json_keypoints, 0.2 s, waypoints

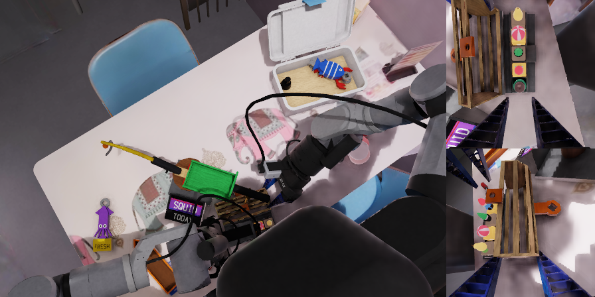R 181 -147 30, -11 76 -64, 86 -25 -44, 52. L 154 12 63, -9 -33 -94, -96 27 0, 36. Camera 174 7 1014, 20 -13 -97, -55 -83 0
{"right": {"points": [193.6, -238.4, 106.3, 149.9, -137.9, 45.5, 212.1, -156.1, 13.7]}, "left": {"points": [164.7, 51.4, 175.7, 126.7, 20.0, 62.7, 180.4, 4.6, 62.7]}}

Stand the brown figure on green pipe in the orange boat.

{"right": {"points": [193.6, -238.3, 106.4, 154.9, -139.4, 42.9, 207.1, -154.6, 16.2]}, "left": {"points": [163.1, 44.8, 158.4, 124.7, 13.5, 45.5, 179.2, -2.0, 45.5]}}
